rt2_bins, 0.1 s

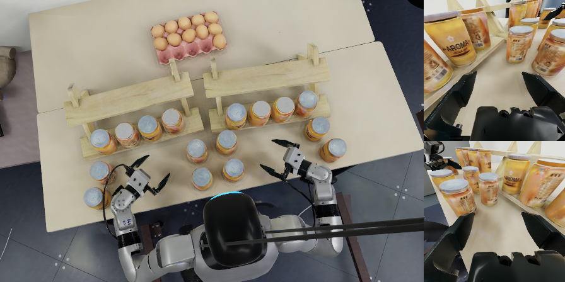R 236 -170 71, 58 76 -29, 80 -60 2, 82. L 257 176 57, 63 -72 -29, -77 -63 -10, 82. Camera 12 48 1270, 24 -4 -97, -17 -99 0

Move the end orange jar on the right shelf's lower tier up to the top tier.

0 130 119 132 128 131 119 42 128 128 128 128 128 128 0
